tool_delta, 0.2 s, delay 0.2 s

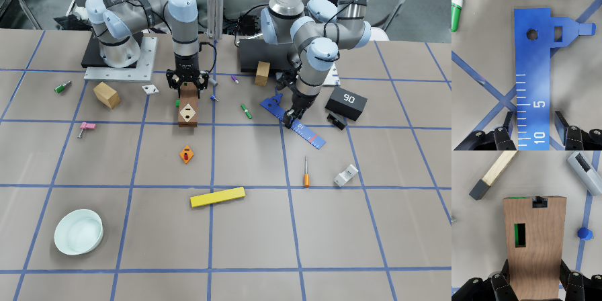R -93 753 664, 1 98 -18, 100 0 1, 63. L 278 790 592, 0 100 0, 72 0 70, 58. Camera 803, 4 86 51, 100 -5 0

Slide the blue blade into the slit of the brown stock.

R500500500500500500460 L500500500500500500445
